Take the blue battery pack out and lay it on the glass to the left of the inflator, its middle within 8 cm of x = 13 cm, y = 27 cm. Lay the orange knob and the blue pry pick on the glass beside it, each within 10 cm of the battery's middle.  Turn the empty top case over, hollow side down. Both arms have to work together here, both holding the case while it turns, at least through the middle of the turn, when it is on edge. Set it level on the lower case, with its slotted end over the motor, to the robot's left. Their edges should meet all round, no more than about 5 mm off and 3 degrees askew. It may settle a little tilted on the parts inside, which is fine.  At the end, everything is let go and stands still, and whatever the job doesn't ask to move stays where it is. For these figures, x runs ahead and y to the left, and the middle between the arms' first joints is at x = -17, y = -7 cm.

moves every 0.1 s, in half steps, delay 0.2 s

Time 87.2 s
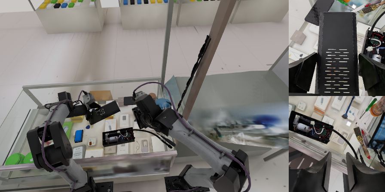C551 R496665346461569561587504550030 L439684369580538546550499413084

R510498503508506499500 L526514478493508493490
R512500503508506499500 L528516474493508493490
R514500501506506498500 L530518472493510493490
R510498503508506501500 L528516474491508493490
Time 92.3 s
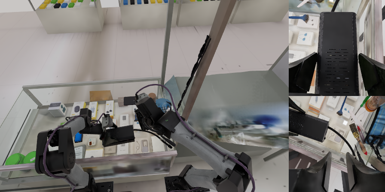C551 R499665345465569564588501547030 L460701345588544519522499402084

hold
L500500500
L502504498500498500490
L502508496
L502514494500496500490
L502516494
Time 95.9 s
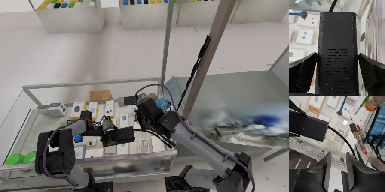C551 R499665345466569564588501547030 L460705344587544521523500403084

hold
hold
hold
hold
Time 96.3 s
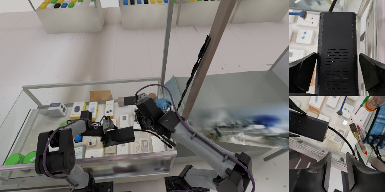C551 R499665345466569564588501547030 L460705344587544521523500403087

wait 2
L502494502502500498500
L506486502504500496500
L508480503505500492500
L512472503507502489500
L514464505509502487500
L516460505511502485500
L511454509513500487500
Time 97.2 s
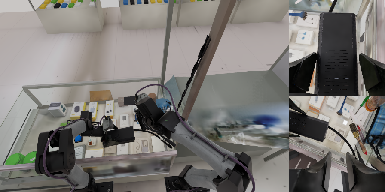C551 R499665345466569564588501547030 L461704344588542521523499403087

L505448510517500487500
L493436517525496492500
L480426524529492494500
L469416530534488499500
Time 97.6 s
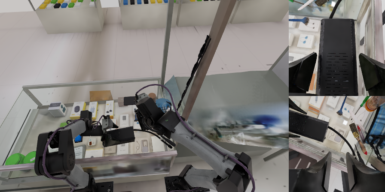C551 R499665345466569564588501547030 L462700345590538523524503403087

L459412533536484501500
L461414529536486501500
L466418527534488503500
L476436520526492500500
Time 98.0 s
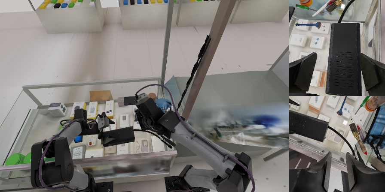C551 R499665345466569564588501547030 L457692348587536533530515406087

L485450517520496500500
L491458515516498499500
L493462515514498499500
L493462515514498499500
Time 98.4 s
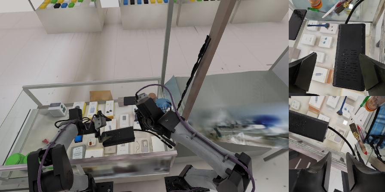C551 R499665345466569564588501547030 L455689348586535537532520407087

L493462515514498499500
L493466513512498499500
L495476508508500499500
L500490502
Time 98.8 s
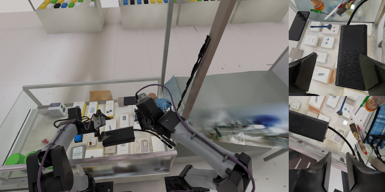C551 R499665345466569564588501547030 L454685350586533540533525409087

hold
hold
hold
hold
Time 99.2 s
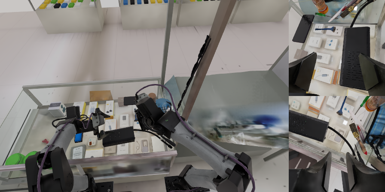C551 R499665345466569564588501547030 L454684351586532540533526409087

hold
hold
hold
hold
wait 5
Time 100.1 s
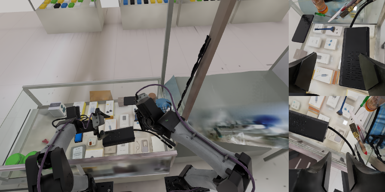C551 R499665345466569564588501547030 L454684350586532540533525409087

hold
hold
hold
hold
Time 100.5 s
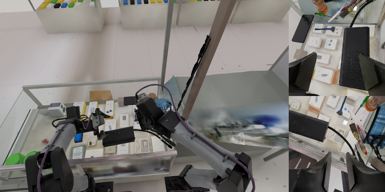C551 R499665345466569564588501547030 L454684350586532540533526409087

hold
hold
hold
hold
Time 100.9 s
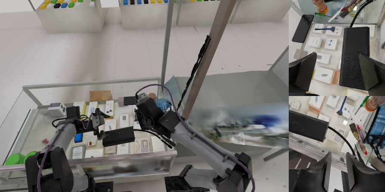C551 R499665345466569564588501547030 L454684350586532540533526409087

done
